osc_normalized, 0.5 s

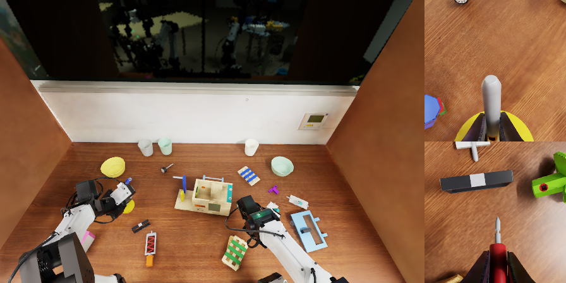R 195 -253 94, 19 -34 -92, -70 -71 11, 12. L 331 302 109, 59 -36 -73, -70 -68 -23, 10. Camera -57 -32 886, 69 -3 -73, -1 -100 3

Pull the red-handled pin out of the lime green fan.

[0.317, 0.112, -0.150, -0.224, -0.309, 0.247, 1.00, 0.029, -0.068, -0.057, 0.385, 0.239, -0.152, 1.00]
